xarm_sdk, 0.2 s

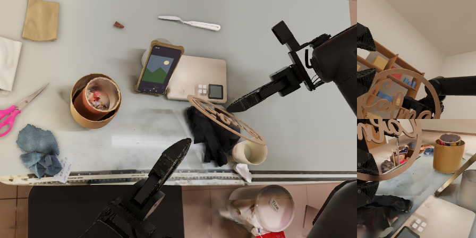R 295 -209 120, -39 72 -57, 28 -49 -82, 11. L 207 -32 248, 75 -48 45, 15 -54 -83, 32. Camera 150 200 866, 15 -34 -93, -5 -94 33
right.set_servo_cartesian([294.6, -208.6, 119.6, -124.5, -0.8, 29.1])
right.set_gripper_position(101)
left.set_servo_cartesian([206.8, -32.2, 247.6, -61.5, -19.8, -133.0])
left.set_gripper_position(286)

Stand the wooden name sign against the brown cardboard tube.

right.set_servo_cartesian([292.8, -195.5, 125.6, -122.7, -0.9, 30.0])
right.set_gripper_position(0)
left.set_servo_cartesian([198.1, -40.5, 249.4, -60.5, -17.1, -134.3])
left.set_gripper_position(278)
